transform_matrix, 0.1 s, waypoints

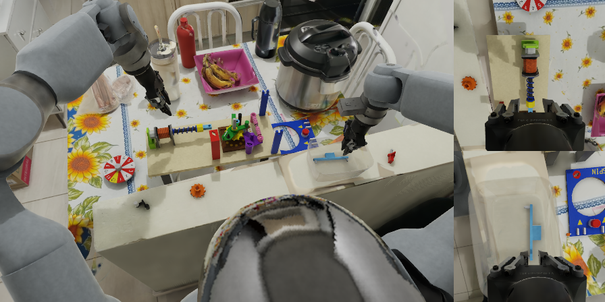R 403 -438 202, 1 1 -100, 98 -18 0, 18. L 599 73 339, -2 -26 -97, 100 -8 0, 41. Camera 4 48 1019, 51 -13 -85, -25 -97 0
right matrix: 0.181 0.984 0.006 0.403 0.983 -0.181 0.012 -0.438 0.013 0.004 -1.000 0.202; gripper: 0.018
left matrix: 0.077 0.997 -0.019 0.599 0.963 -0.079 -0.258 0.073 -0.259 0.002 -0.966 0.339; gripper: 0.041

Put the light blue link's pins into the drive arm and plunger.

right matrix: 0.179 0.984 -0.010 0.400 0.984 -0.179 0.015 -0.438 0.013 -0.012 -1.000 0.176; gripper: 0.017
left matrix: 0.069 0.997 -0.015 0.599 0.965 -0.071 -0.251 0.073 -0.251 0.003 -0.968 0.339; gripper: 0.042
